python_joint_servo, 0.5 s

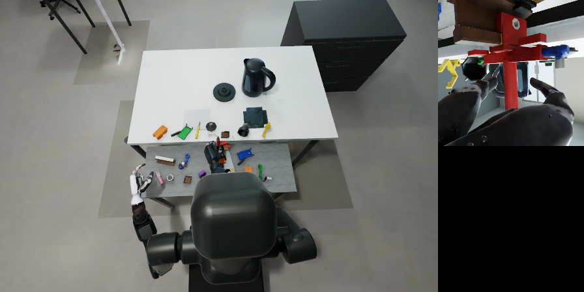R joints -35 1 55 15 -136 6 38, 505 43 49, 81 -49 -31, 53 84 5, 41, tips -1 96 168, -4 158 182, -10 98 117, -31 99 119, -48 100 120. L joints 11 19 28 -18 -11 -7 -9, 332 374 163, 70 -71 1, 64 64 42, 45, tips -8 107 159, -6 174 167, 8 110 110, 33 113 109, 41 114 111. Camera 40 24 1092, 40 1 -92, -2 -100 -2
right.servo_j([-0.619, 0.016, 0.954, 0.256, -2.375, 0.110, 0.664])
right.gripper.move(0.041)
right.move_thumb(-0.001, 0.096, 0.168)
right.move_index(-0.004, 0.158, 0.182)
right.move_middle(-0.010, 0.098, 0.117)
right.move_ring(-0.031, 0.099, 0.119)
right.move_little(-0.048, 0.100, 0.120)
left.servo_j([0.199, 0.328, 0.481, -0.306, -0.190, -0.116, -0.150])
left.gripper.move(0.045)
left.move_thumb(-0.008, 0.107, 0.159)
left.move_index(-0.006, 0.174, 0.167)
left.move_middle(0.008, 0.110, 0.110)
left.move_ring(0.033, 0.113, 0.109)
left.move_little(0.041, 0.114, 0.111)

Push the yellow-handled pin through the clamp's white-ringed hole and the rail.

right.servo_j([-0.606, 0.030, 0.973, 0.210, -2.394, 0.076, 0.713])
right.gripper.move(0.048)
right.move_thumb(0.000, 0.097, 0.168)
right.move_index(-0.004, 0.157, 0.182)
left.gripper.move(0.050)
